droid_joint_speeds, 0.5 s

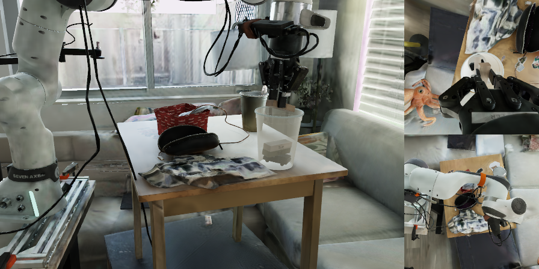R joints -11 21 -2 -77 -3 95 -41, 634 -157 161, -9 -4 -100, -48 88 1, 26. Camera 389 -972 327, 8 95 -29, 100 -8 0

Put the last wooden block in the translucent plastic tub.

[0.00, 0.01, 0.00, -0.12, 0.00, 0.13, 0.00, 1.00]
